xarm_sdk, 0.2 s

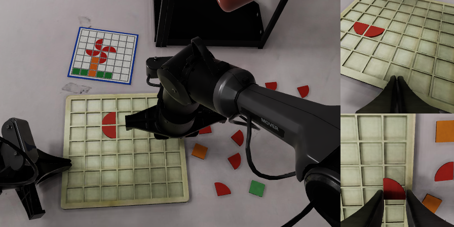R 306 -81 40, 12 -4 -99, 7 -100 5, 23. L 251 111 15, 30 -78 -55, -93 -37 2, 0. Camera 5 -1 702, 45 -10 -89, -3 -99 10
right.set_servo_cartesian([306.4, -80.8, 39.6, 177.4, -7.0, 4.2])
right.set_gripper_position(199)
left.set_servo_cartesian([250.9, 111.4, 15.2, 178.1, -56.4, -66.9])
left.set_gripper_position(0)

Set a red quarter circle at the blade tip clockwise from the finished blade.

right.set_servo_cartesian([307.7, -56.5, 43.4, 176.9, -5.3, 3.3])
right.set_gripper_position(105)
left.set_servo_cartesian([238.5, 125.0, -8.2, 175.6, -50.1, -64.5])
